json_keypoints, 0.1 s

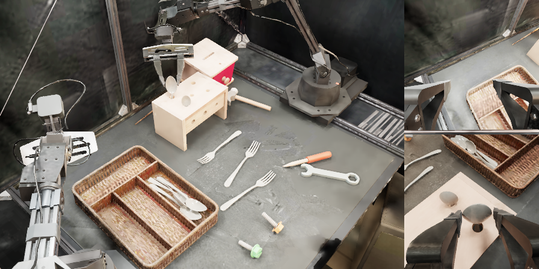R 273 -58 177, -65 58 -49, 68 74 -3, 33. L 229 330 220, 66 -38 -65, -50 -87 0, 60. Camera -464 611 917, 49 -53 -69, -74 -67 0
{"right": {"points": [351.8, -127.0, 235.5, 255.4, -77.2, 177.8, 291.6, -37.8, 176.1]}, "left": {"points": [150.7, 375.3, 298.5, 209.5, 295.4, 220.2, 249.1, 364.4, 219.9]}}

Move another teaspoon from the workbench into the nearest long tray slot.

{"right": {"points": [354.6, -127.9, 279.7, 271.6, -64.0, 220.3, 285.3, -49.4, 220.3]}, "left": {"points": [150.6, 375.4, 298.5, 209.5, 295.5, 220.2, 249.0, 364.6, 219.8]}}
